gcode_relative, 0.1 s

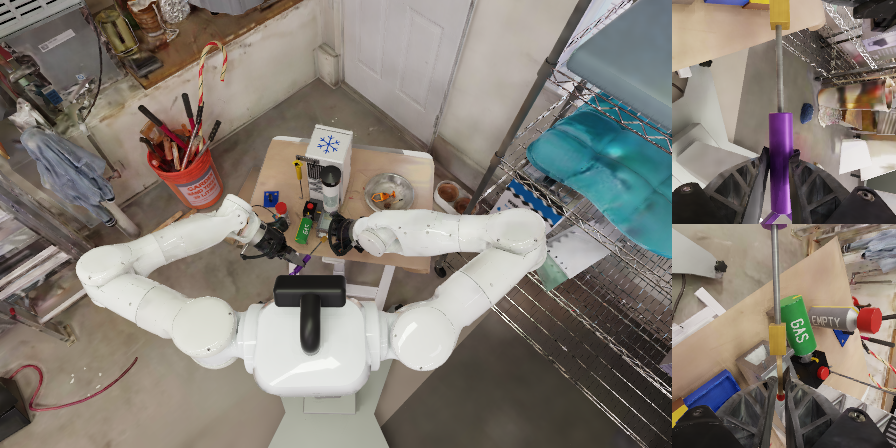R 365 -23 129, 37 49 -79, 50 61 62, 3. L 258 67 127, -28 -70 -65, -41 -53 74, 16. Camera -152 -43 1199, 45 0 -89, 2 -100 0

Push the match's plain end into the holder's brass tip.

T1 G91 G1 X-0.6 Y0.5 Z0.0 A0.0 B0.0 C0.0 S0.0
T2 G91 G1 X0.0 Y0.0 Z0.0 A0.0 B0.0 C0.0 S0.0
